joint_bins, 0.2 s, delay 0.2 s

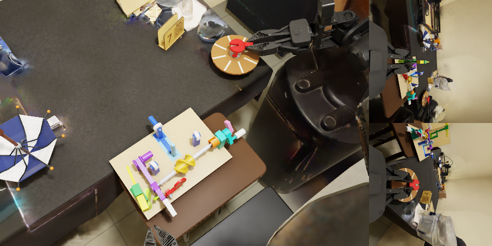R joints -12 -43 20 -58 -37 -21 59, 494 -304 92, 56 78 -27, 81 -59 1, 13. L joints 81 22 -1 -141 3 -18 11, 209 199 194, 94 -17 -29, -18 -98 -2, 4. Camera 134 182 787, 35 -24 -91, -58 -82 0

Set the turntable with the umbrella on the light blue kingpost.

130 125 127 122 126 130 126 0 128 128 128 128 128 128 128 9
